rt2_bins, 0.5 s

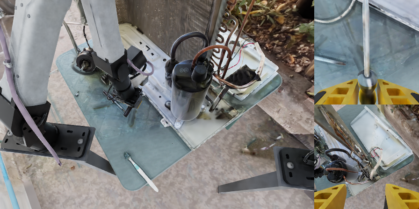R 255 -257 568, 56 31 -77, 23 -95 -21, 42. L 214 182 100, 3 -5 -100, -35 -93 4, 17. Camera -89 7 722, 44 12 -89, 13 -99 -7

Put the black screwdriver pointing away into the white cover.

0 122 154 115 146 119 140 140 130 116 174 94 114 131 255
